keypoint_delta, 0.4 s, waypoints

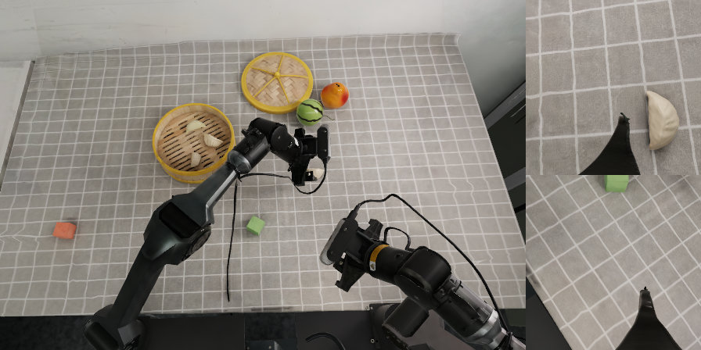R 148 705 129, -35 87 34, 53 -11 84, 40. L 121 808 360, 52 85 6, -5 10 -99, 67. Camera 872, -1 92 38, 100 1 0

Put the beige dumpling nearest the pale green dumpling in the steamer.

R500500500497501496502499504 L505496498505497497504495505
